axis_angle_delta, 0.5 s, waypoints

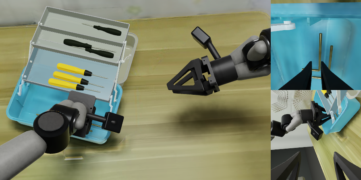R 475 -89 186, -16 92 -35, 22 -31 -93, 50. L 457 134 37, 17 -4 -98, -94 29 -17, 14. Camera 183 11 879, 38 -2 -92, -4 -100 0

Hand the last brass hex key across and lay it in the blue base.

right position: 0.0 0.0 0.0; gripper: 5.1
left position: -0.8 0.5 9.6; rotation: 0.22 -0.74 0.64 0.2; gripper: 4.1
